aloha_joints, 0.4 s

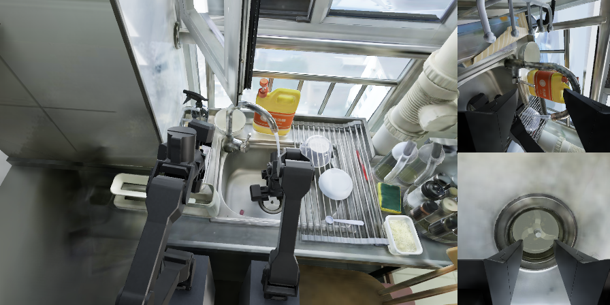R joints -1 138 65 -14 3 -11, 353 -152 -164, 4 -6 -100, 17 -98 6, 35. L joints -5 50 53 -37 4 -83, 289 96 260, 82 -14 -56, 53 -18 83, 51. Camera -122 0 875, 55 4 -84, 9 -100 1
[-0.090, 0.872, 0.926, -0.644, 0.069, -1.441, 0.60, -0.020, 2.411, 1.135, -0.253, 0.060, -0.197, 0.40]

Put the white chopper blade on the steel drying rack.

[-0.090, 0.872, 0.926, -0.644, 0.069, -1.441, 0.60, -0.038, 2.534, 1.170, -0.164, 0.060, -0.210, 0.32]
